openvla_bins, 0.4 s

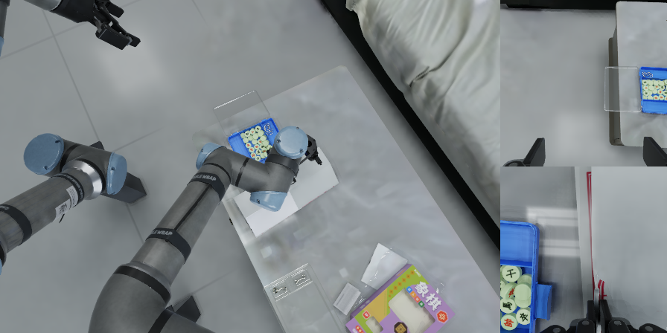R 94 17 952, 0 24 97, 52 83 -20, 9. L -271 -312 656, 42 -2 91, 50 84 -21, 88. Camera 984, 0 -24 -97

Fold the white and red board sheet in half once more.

127 128 135 128 128 128 0 128 128 128 128 128 128 255
